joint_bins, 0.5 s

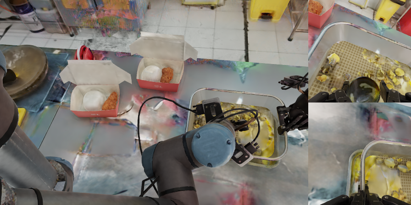R joints 72 -86 118 -108 -79 -21, 435 -253 118, -16 26 -95, -2 96 27, 4. L joints 20 -80 131 -165 -60 100, 419 -79 121, 58 -16 -80, 19 -93 32, 57. Camera 71 5 769, 52 19 -83, 20 -97 -9

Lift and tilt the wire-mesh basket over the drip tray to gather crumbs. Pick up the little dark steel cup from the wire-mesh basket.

109 82 180 62 154 108 0 126 115 130 144 133 52 49
